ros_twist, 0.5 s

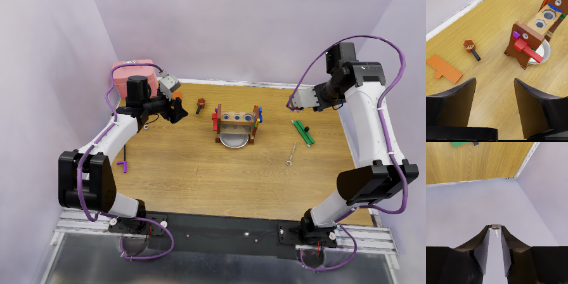R 379 -343 308, 49 -19 -85, 85 32 42, 20. L 389 182 204, 63 -68 -37, -73 -68 1, 62. Camera -171 36 843, 54 2 -84, 6 -100 2

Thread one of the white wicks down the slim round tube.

right_twist: {linear: {x: 0.039, y: 0.122, z: 0.054}, angular: {x: 0.66, y: -0.12, z: 0.06}}
right_gripper: {position: 0.000}
left_twist: {linear: {x: 0.000, y: 0.000, z: 0.000}, angular: {x: 0.00, y: 0.00, z: 0.00}}
left_gripper: {position: 0.061}
